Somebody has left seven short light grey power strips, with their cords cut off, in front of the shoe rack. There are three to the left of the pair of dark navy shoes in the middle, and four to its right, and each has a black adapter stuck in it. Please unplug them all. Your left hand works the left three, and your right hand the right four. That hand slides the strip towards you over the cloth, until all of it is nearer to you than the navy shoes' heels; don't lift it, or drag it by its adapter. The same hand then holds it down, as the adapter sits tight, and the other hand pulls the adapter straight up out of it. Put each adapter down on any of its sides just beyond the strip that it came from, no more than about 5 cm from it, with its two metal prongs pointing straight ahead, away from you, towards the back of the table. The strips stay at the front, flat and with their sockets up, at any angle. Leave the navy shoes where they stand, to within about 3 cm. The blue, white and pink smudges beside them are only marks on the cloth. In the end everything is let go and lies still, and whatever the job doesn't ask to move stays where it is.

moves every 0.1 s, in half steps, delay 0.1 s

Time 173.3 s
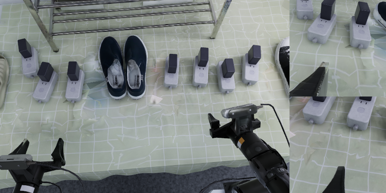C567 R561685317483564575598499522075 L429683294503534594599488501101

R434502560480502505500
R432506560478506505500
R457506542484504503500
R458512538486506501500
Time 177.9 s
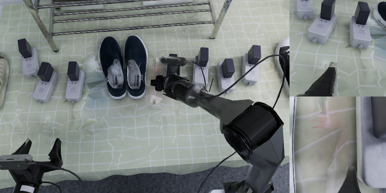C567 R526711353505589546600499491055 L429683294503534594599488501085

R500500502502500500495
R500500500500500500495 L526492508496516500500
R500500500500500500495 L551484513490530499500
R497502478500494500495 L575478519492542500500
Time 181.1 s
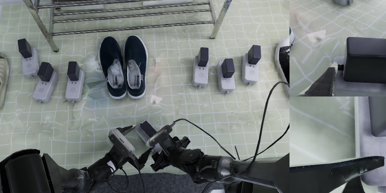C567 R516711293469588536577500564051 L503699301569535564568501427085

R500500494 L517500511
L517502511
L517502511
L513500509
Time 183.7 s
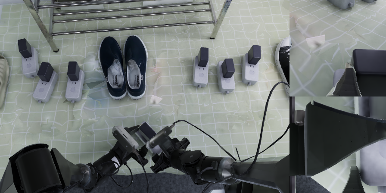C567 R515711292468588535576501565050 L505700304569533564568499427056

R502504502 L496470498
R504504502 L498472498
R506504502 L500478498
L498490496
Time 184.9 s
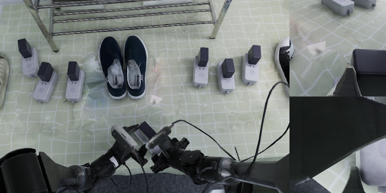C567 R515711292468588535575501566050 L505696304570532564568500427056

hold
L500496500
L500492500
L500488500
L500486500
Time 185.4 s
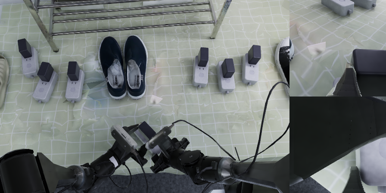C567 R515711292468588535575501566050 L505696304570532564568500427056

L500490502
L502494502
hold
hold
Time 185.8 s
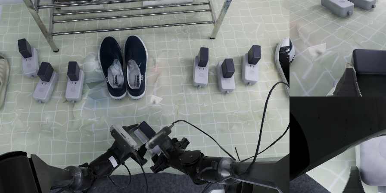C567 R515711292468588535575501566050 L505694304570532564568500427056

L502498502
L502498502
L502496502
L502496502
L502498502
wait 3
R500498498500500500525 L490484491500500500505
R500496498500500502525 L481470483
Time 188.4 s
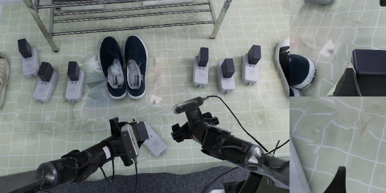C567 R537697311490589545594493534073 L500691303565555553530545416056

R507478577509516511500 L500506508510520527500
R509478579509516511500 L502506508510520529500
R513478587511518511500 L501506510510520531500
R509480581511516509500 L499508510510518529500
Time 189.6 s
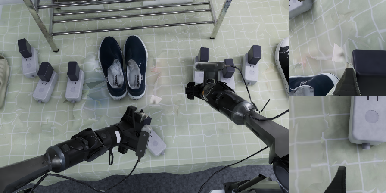C567 R553699342507588547600494496073 L502690308554572544478563425056

R489502545507514512500 L493516516508528539500
R486490535509506511500 L493516516510530541500
R484480529511500509500 L493518516507530543500
R482478527511498509500 L491518517509532545500
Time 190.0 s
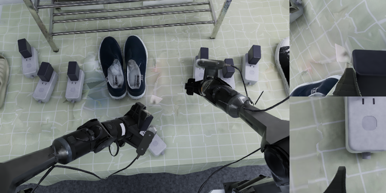C567 R554703345510589545599496486073 L503691311547579540454560435056

R482478527511498509500 L489516515509532545500
R484480527510498507500 L487516515509532545500
R487482521508498506500 L485516517507532545500
R493490514506498502500 L487516517507534545500
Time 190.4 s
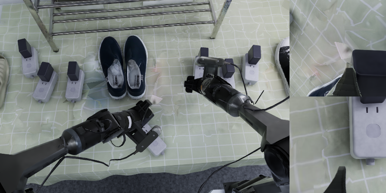C567 R553701348507587548599499487073 L502692315536585538431552449056

R496496506 L487516515507534545500
L487516515507534545500
L487518515505534544500
L487520515505534546500
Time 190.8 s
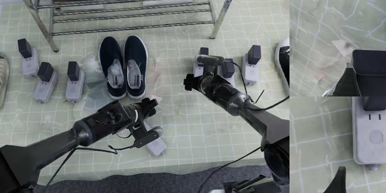C567 R553701349506587550599500487073 L502692318525590537414538466056

L485524515505534546500
L485526515505534546500
L485540519505534544500
L485552521505532544500
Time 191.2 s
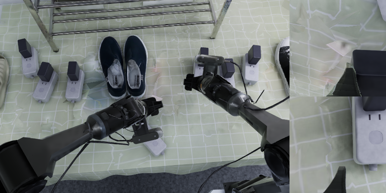C567 R553701349506587550599500487073 L502694321514592537404522482056

L485544513502522534500
L486544505501512524500
L488540499499506516500
L488542497499504512500
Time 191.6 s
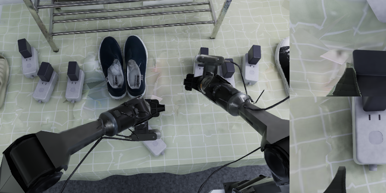C567 R553701349507586550599500487073 L502701324505593538400507497056

L488540495497502510500
L488534495497502510500
L490530495498502508500
L490530495500502508500
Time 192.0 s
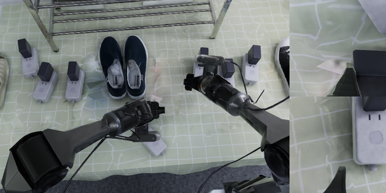C567 R553701349507586550599500487073 L501705324502593537400503498056

L488530495500500506500
L488532495498500506500
L488530495498500508500
L488524495498500508500
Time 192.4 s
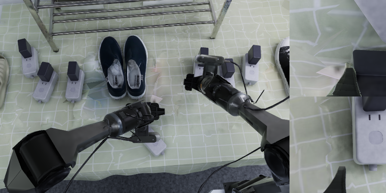C567 R553701349507586550599500487073 L502708324503593537400503499056

L486518495500500508500
L486514495500500506500
L486514495500500506500
L488512495498500506500
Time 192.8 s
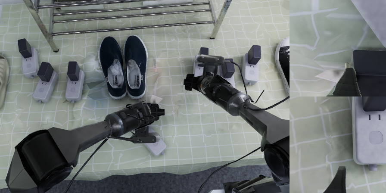C567 R553701349507586550599500487073 L501709324502593537400503499056

L488510495498500506500
L490510495498500506500
L490508495
L492506498
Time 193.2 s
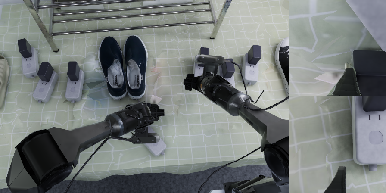C567 R553701349507586550599500487073 L501710324502593537400502499056

L494504498
hold
hold
hold
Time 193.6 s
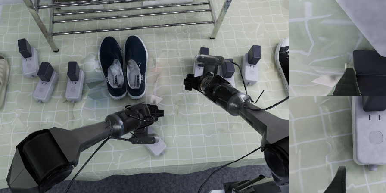C567 R553701349507586550599500487073 L500711324501593537400501499056

hold
hold
R501518510498500502495 L506494500500500500529
R503536522496500502495 L512488501500500500529
R502542528496500502495 L512470501502500498517
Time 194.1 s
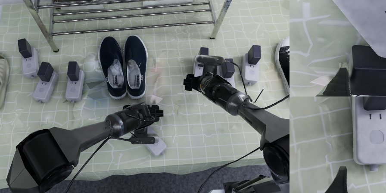C567 R553702350507587549599500487070 L500711324500593537400500499074

R502540530498500502495 L512452501
R503530524498500502495 L508430494501494490500
R501522520500500502495 L507410490499488482500
R501516516500500502495 L507412488499486480500
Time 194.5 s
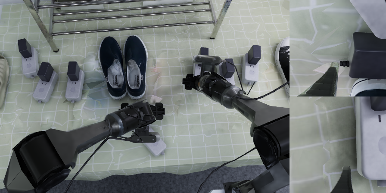C567 R553709353507588546599499487064 L501704324500593537400501498084

R501508512502500502495 L505424484498480474500
R502502508502500502495 L505436480496474468500
R500498506502500502495 L505452480492466461500
R500498504502500502495 L505466480490462459500
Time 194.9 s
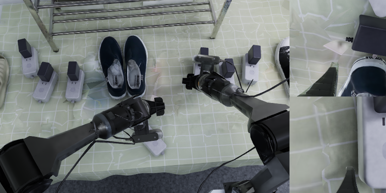C567 R553711354506589546599500487057 L501693321508593537402513488084

R500498504502500502495 L509476483491462457500
R500498504502502502495 L511478485493462455500
R500498504500500502495 L515482485493462455500
R500498502500500500495 L515484487493462455500
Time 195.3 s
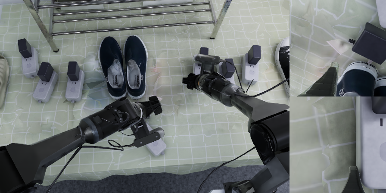C567 R553711355506588546599500487051 L501690317518592535410530468084

R500498502500500500495 L515484489493462455500
R500498500500500500495 L515484489491462455500
R491500483500494500508 L517484491491462455500
R484500467500488500500 L517486491491462455500
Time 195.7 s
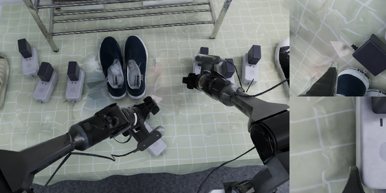C567 R553711355506589546599500487051 L502690314528589535424543452084

R473500442500478500500 L514486493491462455500
R467500422500470500500 L514486493489462455500
R461500414500466498500 L512484495491464457500
R459502411500464498500 L512482495490466459500
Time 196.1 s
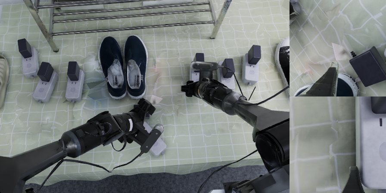C567 R550711347500589547600501497051 L503690312539584537447554435084

R466500426500470498500 L512482499492472465500
R469500424500470500500 L512482499492474465500
R469500420500470500500 L510482499492472463500
R470500426500472500500 L510482499492474465500
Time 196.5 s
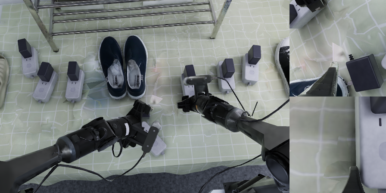C567 R545711336494589546599501511051 L504690311545580539463557426084

R471500424500470498500 L510482499492476465500
R471502420500468498500 L512482499492476463500
R474502426500470498500 L510482499492478465500
R474502424500468500500 L510480501490476463500
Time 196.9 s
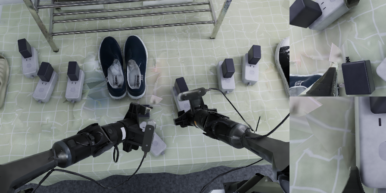C567 R540711324487589544596501527051 L504690309551575541482557420084

R475502418500466500500 L510480501490474461500
R480502431500472500500 L510480501492478467500
R482502435500476500500 L508480500490476463500
R482502435500476500500 L508478500486474459500
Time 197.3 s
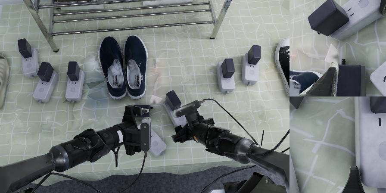C567 R536711313479588542590501543051 L504691308556570544500553415084

R486500437500478500500 L508478500485472453500
R491502445500480498500 L510478501485474451500
R498502466500488498500 L510478503485474451500
R503502482500494498500 L508478504483474451500
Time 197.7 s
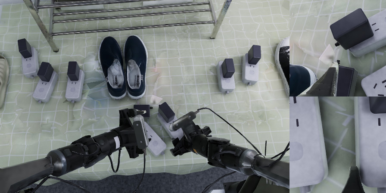C567 R532711303473588539583502555051 L505691307563561547524542412084

R509502490 L510482509481474451500
R508502492 L509488511479474453500
R506502492 L515496517479474453500
R506502494 L519500521481474453500
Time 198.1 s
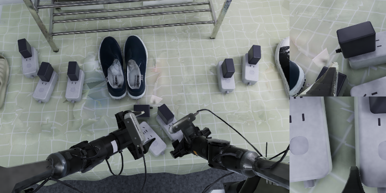C567 R532711302472588538583502556051 L506690307569552549542527413084

R506502494 L534510534483476457500
R506502496 L544518543484480463500
R504502498 L536508534490486473500
L538502534497492480500
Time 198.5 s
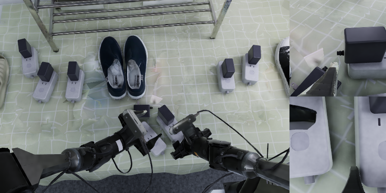C567 R532711301472588538582501557051 L510696311572545553556506418084

L536500532501494484500
L530498528501494486500
L527498526501496488500
L525496524503496490500
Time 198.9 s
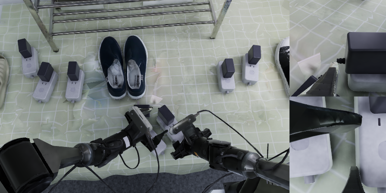C567 R533711301472588538582501557051 L515699314573543553558502419084

L525496524503496490500
L521492521503496490500
L519490519503496490500
L517490519503496490500
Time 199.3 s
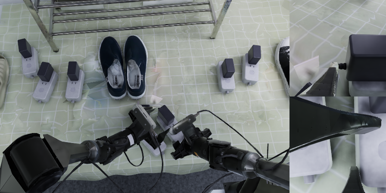C567 R533711301472588538582501557051 L517701316573542553558501419084

L517490519505496490500
L519492519504496492500
L515488517504498492500
L511486513502498492500
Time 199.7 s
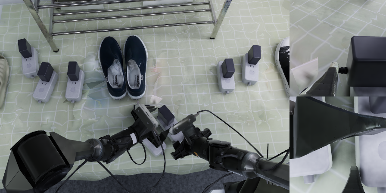C567 R533711301472588538582501557051 L519703318573542554559501419084

L507484510502498492500
L507484510502498492500
L505484510502498492500
L505484510502498492500
L504486508504498494500
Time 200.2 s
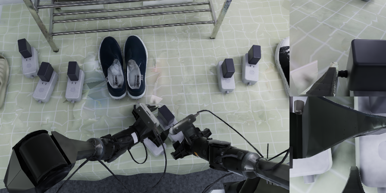C567 R533711301472588538582501557051 L520702318574541554559500419084

L504490506
L502494504
L500498504
hold
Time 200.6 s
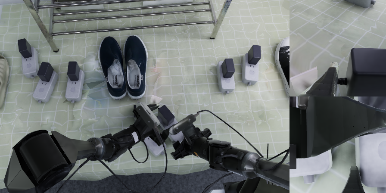C567 R533711301472588538582501557051 L521701319575539554559500419084

hold
R500500500500500500490 L494502502500498500460
L490506499500498500460
R500502500 L492506500500500500460
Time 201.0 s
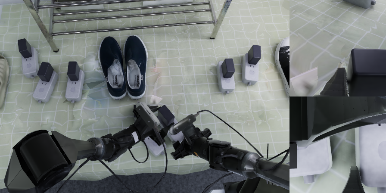C567 R533711301472588538582501557050 L521701319575538555559500419062

R500504500 L492506498498500502460
L494502496498500502460
L492496496498500502460
L492490496
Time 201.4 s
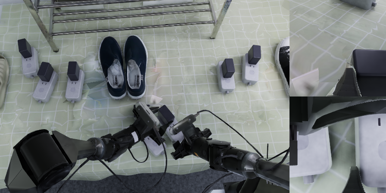C567 R533711301472588539582501557050 L521701319575537555559500420056

L494486496
L494482496
L496478496
R504502500 L496472496
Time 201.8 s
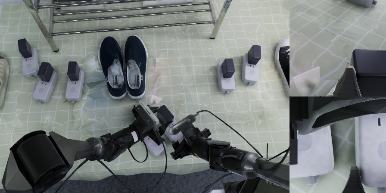C567 R532711301471588538582502557050 L520700319574540555560500420056

R504502500 L498468498
R506502500 L500468498
R506502500 L500470498
R506502500 L500480498
